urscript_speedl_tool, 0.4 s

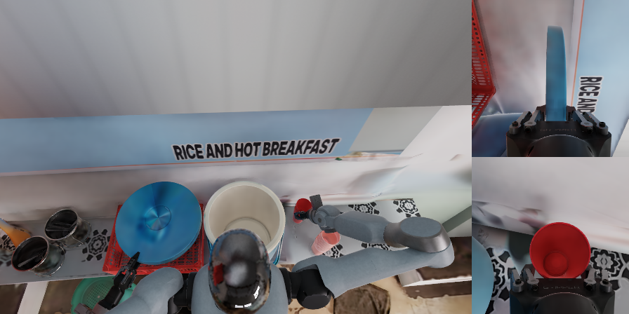R 324 1256 515, -10 89 44, 97 -1 24, 71. L -359 995 248, 39 0 92, 0 -100 0, 32. Camera 1395, -1 83 56, 100 1 0

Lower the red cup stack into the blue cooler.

speedl(in_tool([0.012, 0.000, -0.024, 0.00, 0.00, 0.00]), a=5) # right
rq_move(82) # right
speedl(in_tool([0.000, 0.000, 0.000, 0.00, 0.00, 0.00]), a=5) # left
rq_move(216) # left
